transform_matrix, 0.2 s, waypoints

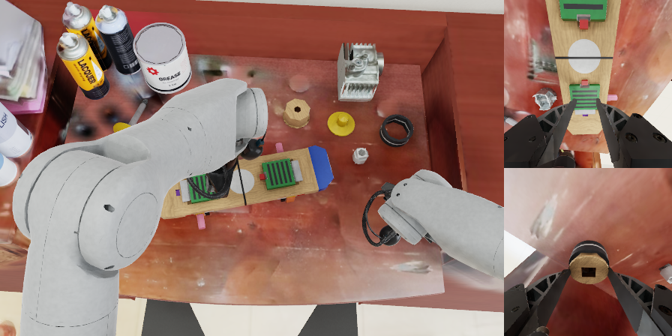R 389 -329 46, 23 -29 -93, 72 70 -4, 64. L 431 92 94, -6 21 -98, -97 -25 1, 39. Camera 103 -12 972, 38 2 -93, 6 -100 0
right matrix: -0.660 0.717 0.225 0.389 0.657 0.696 -0.291 -0.329 -0.366 -0.044 -0.930 0.046; gripper: 0.064
left matrix: 0.238 -0.969 -0.062 0.431 -0.946 -0.246 0.213 0.092 -0.222 0.008 -0.975 0.094; gripper: 0.039

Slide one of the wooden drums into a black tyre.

right matrix: -0.659 0.719 0.221 0.389 0.659 0.693 -0.291 -0.329 -0.362 -0.046 -0.931 0.042; gripper: 0.028
left matrix: 0.240 -0.969 -0.062 0.431 -0.945 -0.247 0.213 0.092 -0.221 0.008 -0.975 0.094; gripper: 0.038
